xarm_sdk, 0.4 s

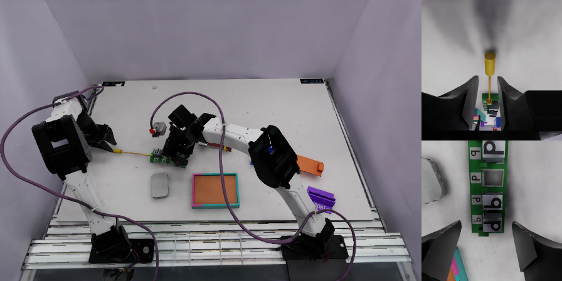R 330 136 52, 11 57 -82, 98 -20 0, 74. L 381 410 47, -2 -8 -100, 98 -18 -1, 30. Camera -172 7 881, 56 1 -83, -2 -100 -2
right.set_servo_cartesian([330.4, 136.3, 52.4, -179.7, -35.2, 78.4])
right.set_gripper_position(742)
left.set_servo_cartesian([380.8, 409.9, 46.9, -179.6, 4.6, 80.0])
left.set_gripper_position(304)

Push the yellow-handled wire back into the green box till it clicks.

right.set_servo_cartesian([332.0, 139.7, 38.4, -180.1, -35.1, 78.2])
left.set_servo_cartesian([385.9, 408.4, 32.3, -180.8, 3.9, 77.7])
left.set_gripper_position(300)
